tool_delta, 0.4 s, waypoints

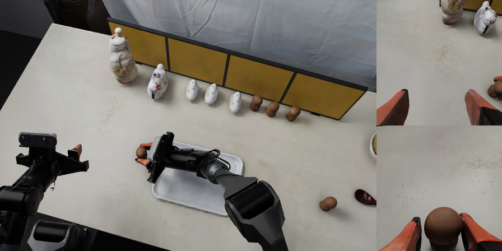R -142 934 350, -87 41 29, 32 1 95, 42. L -311 757 299, 6 66 75, 99 2 -10, 57. Camera 985, 0 90 43, 100 0 0

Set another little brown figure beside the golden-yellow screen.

R502502500500500500485 L500500500500500500501
